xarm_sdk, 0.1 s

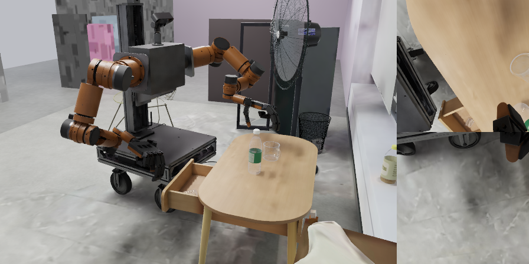R 316 -413 -26, -5 1 -100, -70 72 4, 73, tips -94 -70 153, -118 -144 156, -95 -164 152, -37 -90 43, -19 -109 35. L 673 90 158, -1 -51 -86, 88 41 -25, 120, tips -93 56 162, -156 185 142, -132 207 138, -37 90 43, -18 109 35. Base. Camera 1429 -1656 805, -52 78 -34, 83 55 0
right.set_servo_cartesian([316.2, -413.0, -26.0, 177.9, -1.7, -135.7])
right.set_gripper_position(414)
right.move_thumb(-94.0, -69.5, 152.5)
right.move_index(-118.2, -143.7, 156.1)
right.move_middle(-95.1, -163.6, 152.3)
right.move_ring(-37.1, -90.4, 43.3)
right.move_little(-19.1, -109.1, 34.6)
left.set_servo_cartesian([672.9, 89.5, 157.7, -163.8, 26.0, 122.4])
left.set_gripper_position(677)
left.move_thumb(-93.4, 55.9, 161.8)
left.move_index(-155.6, 184.5, 142.0)
left.move_middle(-131.9, 206.6, 138.0)
left.move_ring(-36.7, 90.3, 42.7)
left.move_little(-18.3, 108.8, 34.8)
base.move(0.0, 0.0, 0.0)

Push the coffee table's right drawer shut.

right.set_servo_cartesian([287.0, -416.7, -67.3, 174.2, 2.7, -124.8])
right.set_gripper_position(412)
right.move_thumb(-93.3, -69.7, 152.3)
right.move_index(-118.7, -144.3, 156.2)
right.move_middle(-95.2, -163.8, 152.3)
right.move_ring(-37.2, -90.6, 43.3)
right.move_little(-19.3, -109.3, 34.5)
left.set_gripper_position(674)
left.move_thumb(-92.9, 56.3, 161.5)
left.move_ring(-36.6, 90.4, 43.0)
left.move_little(-18.1, 108.9, 35.5)
base.move(0.0, 0.0, -0.1)
